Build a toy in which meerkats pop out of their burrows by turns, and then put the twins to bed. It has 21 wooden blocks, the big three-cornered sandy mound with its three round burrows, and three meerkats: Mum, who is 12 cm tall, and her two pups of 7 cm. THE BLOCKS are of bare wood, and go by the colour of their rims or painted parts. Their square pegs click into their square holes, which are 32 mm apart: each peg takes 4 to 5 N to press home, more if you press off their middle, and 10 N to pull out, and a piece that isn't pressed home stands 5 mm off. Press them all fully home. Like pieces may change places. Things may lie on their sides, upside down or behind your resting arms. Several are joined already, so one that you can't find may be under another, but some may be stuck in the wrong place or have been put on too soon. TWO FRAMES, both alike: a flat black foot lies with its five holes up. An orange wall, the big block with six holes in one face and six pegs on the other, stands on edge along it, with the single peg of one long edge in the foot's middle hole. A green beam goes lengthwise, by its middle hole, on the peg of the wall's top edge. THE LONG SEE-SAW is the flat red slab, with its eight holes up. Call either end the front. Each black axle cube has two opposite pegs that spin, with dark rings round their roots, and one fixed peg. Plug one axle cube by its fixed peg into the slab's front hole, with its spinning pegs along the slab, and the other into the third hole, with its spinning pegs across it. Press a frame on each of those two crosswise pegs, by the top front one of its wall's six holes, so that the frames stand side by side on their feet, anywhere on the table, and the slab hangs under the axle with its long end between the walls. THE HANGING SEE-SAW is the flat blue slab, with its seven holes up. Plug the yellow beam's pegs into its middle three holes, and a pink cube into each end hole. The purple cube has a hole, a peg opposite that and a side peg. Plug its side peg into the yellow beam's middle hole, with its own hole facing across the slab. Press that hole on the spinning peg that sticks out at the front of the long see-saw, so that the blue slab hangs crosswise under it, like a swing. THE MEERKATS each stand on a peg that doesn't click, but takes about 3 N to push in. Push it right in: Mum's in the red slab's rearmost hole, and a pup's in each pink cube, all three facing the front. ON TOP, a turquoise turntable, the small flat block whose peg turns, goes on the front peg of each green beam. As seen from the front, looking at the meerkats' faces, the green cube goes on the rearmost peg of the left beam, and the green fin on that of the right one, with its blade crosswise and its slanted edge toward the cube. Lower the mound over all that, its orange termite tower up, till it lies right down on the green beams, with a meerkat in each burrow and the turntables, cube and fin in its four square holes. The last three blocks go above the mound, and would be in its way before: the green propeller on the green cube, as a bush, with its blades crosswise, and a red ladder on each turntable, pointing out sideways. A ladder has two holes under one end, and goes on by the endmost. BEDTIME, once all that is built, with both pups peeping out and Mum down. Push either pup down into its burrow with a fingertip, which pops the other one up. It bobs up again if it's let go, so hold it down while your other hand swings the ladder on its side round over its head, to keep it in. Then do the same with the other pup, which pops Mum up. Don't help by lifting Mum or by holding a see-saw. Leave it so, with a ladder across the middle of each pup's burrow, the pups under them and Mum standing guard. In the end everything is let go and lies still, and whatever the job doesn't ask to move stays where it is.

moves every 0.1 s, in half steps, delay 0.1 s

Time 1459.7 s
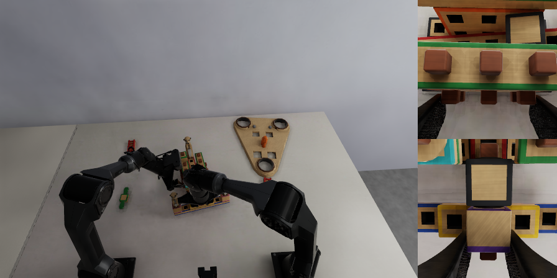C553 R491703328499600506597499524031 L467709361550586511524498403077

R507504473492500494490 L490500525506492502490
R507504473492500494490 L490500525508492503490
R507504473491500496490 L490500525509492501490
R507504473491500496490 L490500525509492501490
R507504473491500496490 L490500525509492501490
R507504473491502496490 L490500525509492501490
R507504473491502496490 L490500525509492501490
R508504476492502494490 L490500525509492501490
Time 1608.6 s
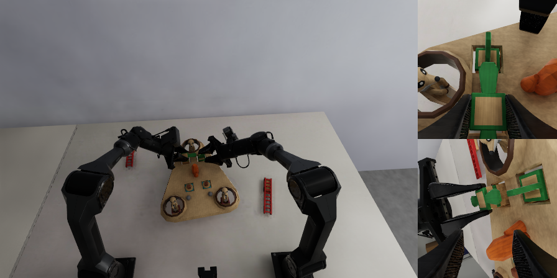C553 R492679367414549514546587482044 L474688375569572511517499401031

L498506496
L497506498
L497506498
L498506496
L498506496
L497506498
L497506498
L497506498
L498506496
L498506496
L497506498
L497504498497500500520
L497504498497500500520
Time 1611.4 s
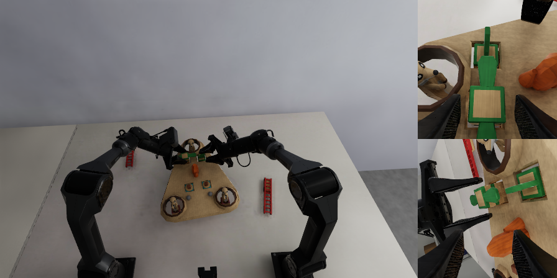C553 R493676367416552513549584480044 L472688374570571510518496402050

R537418480501498474500 L475458497508500496500
R550436485501506468505 L475460494510502497500
R563452488500512463505 L472460495510502497500
R575480495499520460500 L481468496507502497500
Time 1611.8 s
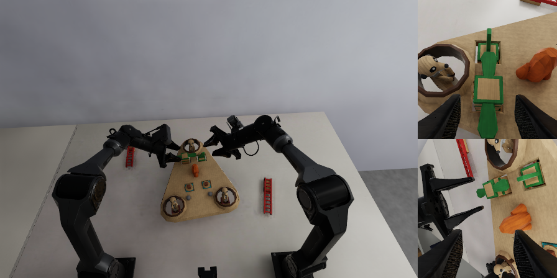C553 R498665366423562514559578479047 L468683374571570512518498402050

R582502500500522458500 L491480499
R582526502502522460500 L500488497
R578538504504520464500 L503490500
R562534503504516471500 L503490500
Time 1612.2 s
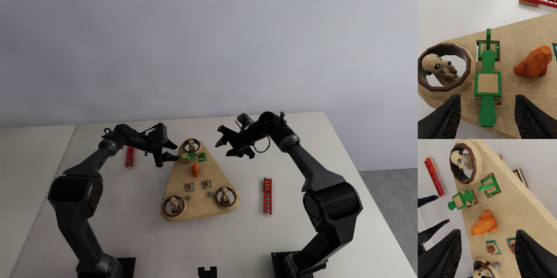C553 R512666365443580520574561470049 L465681373571569513518499402050

R560538506507514473500 L502490501
R564542507508514471500 L502490501
R565544505508512471500 L502490501
R570544506509510470500 L502490501
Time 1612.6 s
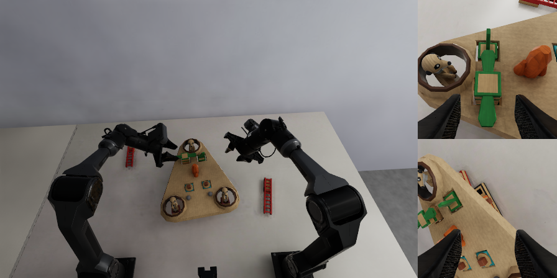C553 R521675365458587524580548464049 L465681373571569513518499402050

R574544504512510469500 L502490501
R574542504512508469500 L502490501
R575540502515506469500 L502492501
R578538502516504467500 L502494501
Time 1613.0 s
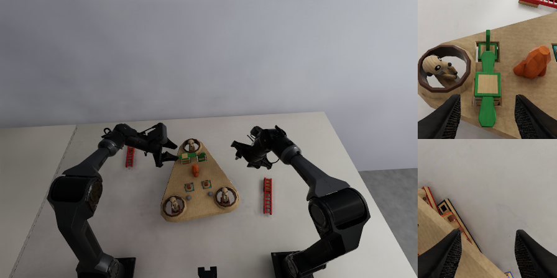C553 R532684363474593527585535461049 L466680373572569513518500402050

R573532501515504469500 L502496501
R574532499516500467500 L502496501
R577532496519496467500
R568526497517496470500
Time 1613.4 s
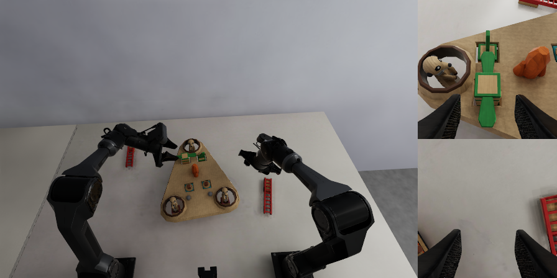C553 R544692361491594532590521462049 L466680373572569513517500402050

R566526493518490471500
R564526489519486470500
R553520491518486476500
R541518490515484479500
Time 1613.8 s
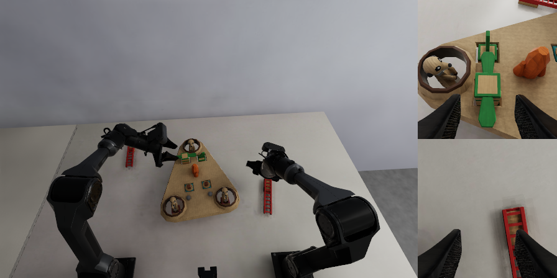C553 R554699358505592538594508468049 L466680373572569513517501402050

R533516492513482482500
R527516490513482485500
R521510495512484487500
R512508504510488493500
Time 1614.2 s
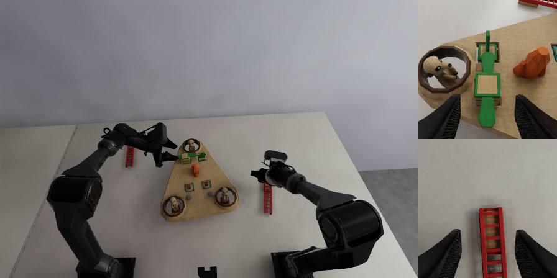C553 R559704355510590542597500476049 L466680373572569513517501402050

R507508510508492496500
R505508513507494497500
R505512511504496498500
R506516509
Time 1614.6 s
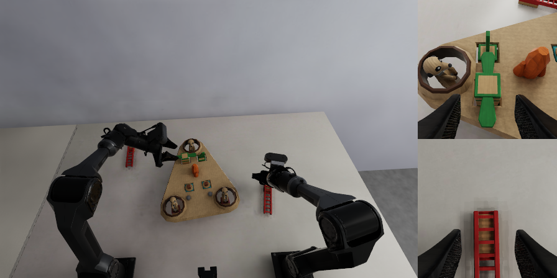C553 R561706355511588546598498480049 L466680373572569513517501402050

R506516509502496497500
R504514508
R503508507
R501504506
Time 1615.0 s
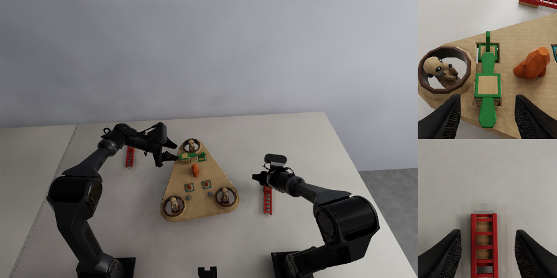C553 R562708356512588547598497481049 L466680373572569513517501402050

R502500504
hold
hold
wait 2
R499506509504496501500
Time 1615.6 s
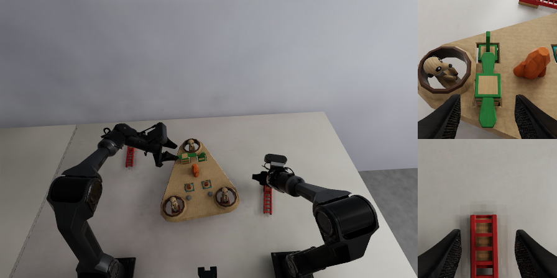C553 R562709356512588547598497481049 L466680373572569513517501402050

R494512515505494504500
R493524520505496504500
R496532522
R499524514
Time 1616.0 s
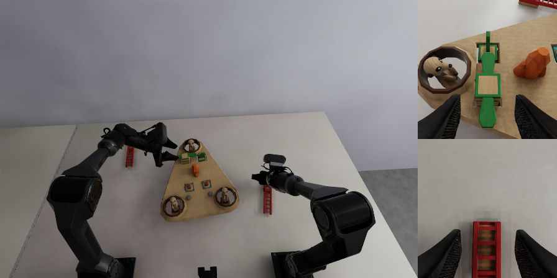C553 R561711358510587549599498484049 L466680373572569513517501402050

R501522513
R502522511
R502522514
R502514511
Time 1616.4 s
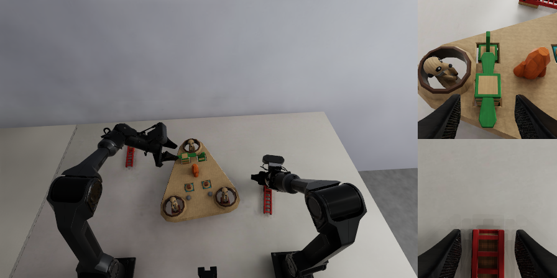C553 R562716360509586549599498484049 L466680373572569513517501402050

R502512511
R501510513
R501510513
R501510516
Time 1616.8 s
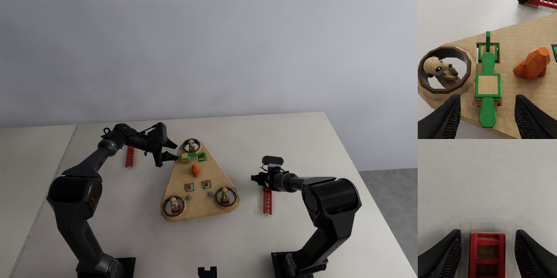C553 R562719361509587549599498484049 L466680373572569513517501402050

R501508516
R501504513
R500498510
R500496510
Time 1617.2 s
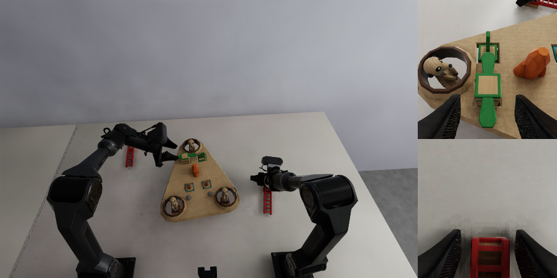C553 R561721362508587549599499484049 L466680373572569513517501402050

R501496508
R501496508
R501496508
R501496508
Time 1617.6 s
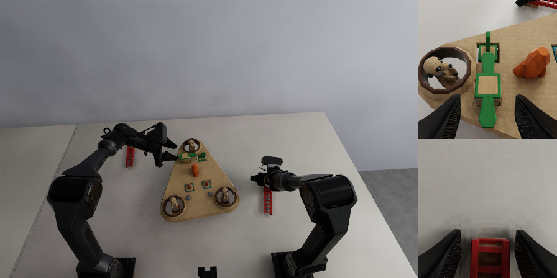C553 R561721362508587549599499485049 L466680373572569513517501402050

R501496508
R501496508
R501494508
R501494508
R500494507
R500496507
R502492511
R504490515500504500500
R504490515
R503494510
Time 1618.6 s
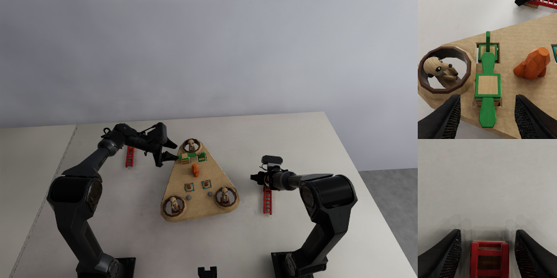C553 R562720363508587549599499484049 L466680373572569513517501402050

R504496505
R504496505
R505496506
R505496506
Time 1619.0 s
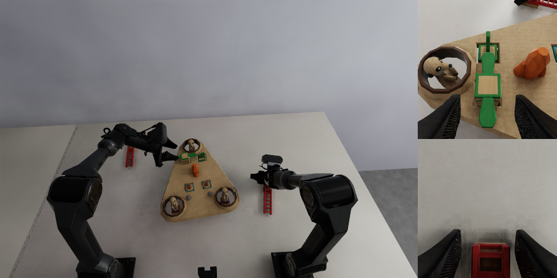C553 R562720363508587549599500484049 L466680373572569513517501402050

R505496506
R503496507
R503496507
R504496505
R504496505
R503496507
R504496505
R504496505501502498460
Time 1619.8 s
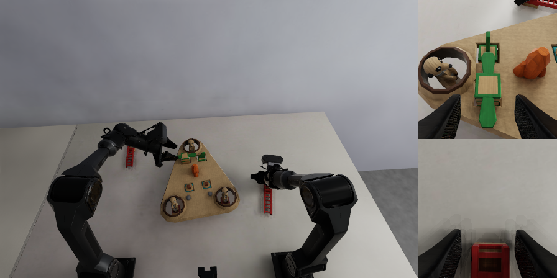C553 R562720363508587548599500484049 L466680373572569513517501402050

R504496505501502498460
R504496505501502498466
R504496505501502498471
R504496505501502498471
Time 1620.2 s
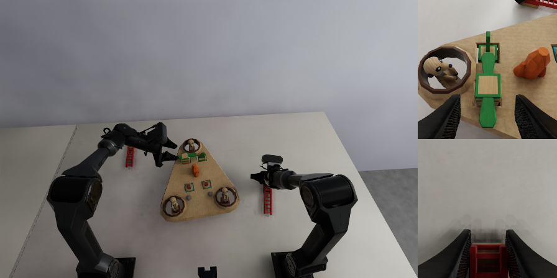C553 R562720363508587548599500484031 L466680373572569513517501402050

R504496505501502498471
R504496505
R503498502
hold
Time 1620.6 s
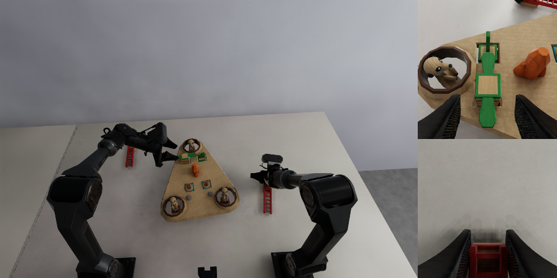C553 R562720364508587549599500484031 L466680373572569513517501402050

hold
hold
hold
hold
hold
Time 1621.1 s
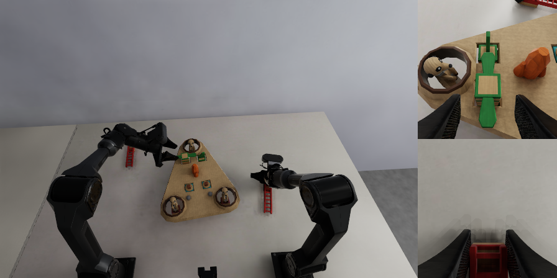C553 R562719364509587549599499483031 L466680373572569513517501402050

hold
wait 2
R500490500 L507482490504502508500
R500480500 L514464481506504516500
R499452509502498497490 L518434468513504527500
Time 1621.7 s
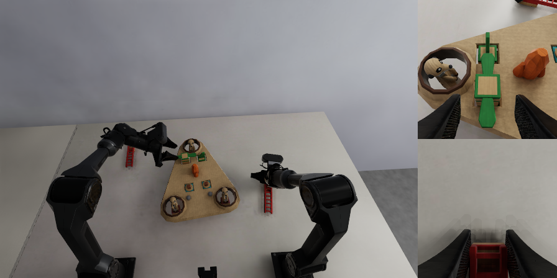C553 R562719364510587548599498483031 L466678373571569514517502401050

R496424516505494496490 L520416462517502534500
R477408535504480488490 L513420451521498540500
R460406545500468483490 L508432441520494541500
R444414544498460482490 L497458439521494540500
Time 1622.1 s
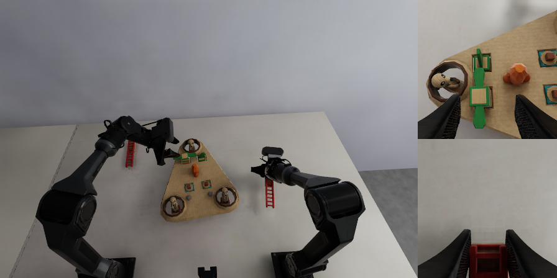C553 R561709368511586549599494488031 L470664366558579521513516402050

R440424536496458485490 L490478439522494538500
R452444522497468490490 L487494456516494529500
R448448517497468490490 L485508455519496528500
R442446515496464492490 L483516451523498529500
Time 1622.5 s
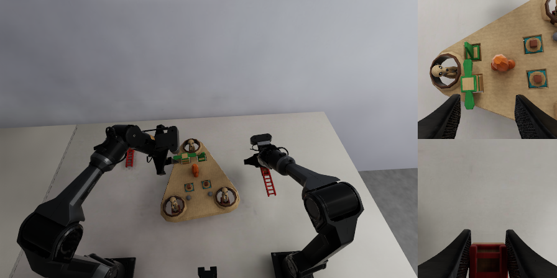C553 R553698374509587549599485509031 L470658355542586530509529405050

R451456514497470493490 L486514461521498522500
R444458509496466495490 L484514461525502520500
R438456504495464496490 L483516456529506521500
R449466503495470496490 L486514465524506518500
